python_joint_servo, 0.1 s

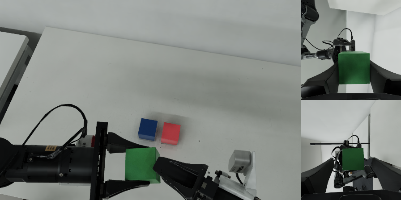R joints 24 58 -44 88 47 -8, 191 -32 338, 30 94 -17, -2 -17 -98, 82. L joints -25 64 -48 -87 53 -86, 195 14 330, 19 -96 -18, 98 20 -4, 48. Camera 135 -16 750, 40 8 -91, 20 -98 0
right.servo_j([0.411, 1.018, -0.769, 1.530, 0.823, -0.141])
right.gripper.move(0.082)
left.servo_j([-0.428, 1.122, -0.841, -1.525, 0.932, -1.498])
left.gripper.move(0.048)

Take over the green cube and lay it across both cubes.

right.servo_j([0.504, 1.058, -0.773, 1.574, 0.741, -0.195])
right.gripper.move(0.074)
left.gripper.move(0.005)
